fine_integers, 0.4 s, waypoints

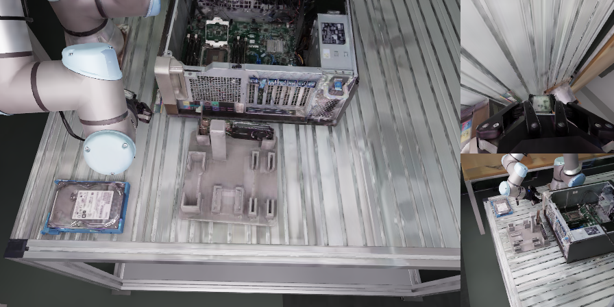R 205 118 56, -78 -24 -58, -7 -89 46, 44. Camera 682 388 700, -46 -1 -89, -3 100 0
20480,11789,5622,24556,-3704,-11579,4402

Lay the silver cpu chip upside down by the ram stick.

19120,10822,4329,26523,-1440,-13856,417
